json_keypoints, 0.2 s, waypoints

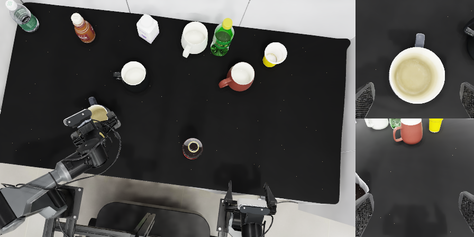R 104 -299 180, 86 2 -51, 3 -100 0, 100. L 260 190 122, 48 22 -85, 56 -82 10, 100. Camera 122 -86 1299, 15 1 -99, 9 -100 0
{"right": {"points": [1.2, -302.1, 241.9, 102.6, -239.2, 180.6, 105.8, -359.0, 180.2]}, "left": {"points": [201.6, 163.0, 223.7, 293.0, 140.4, 128.2, 226.3, 239.2, 116.1]}}

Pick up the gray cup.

{"left": {"points": [205.4, 152.0, 218.9, 297.8, 132.1, 123.8, 229.8, 230.1, 112.6]}}
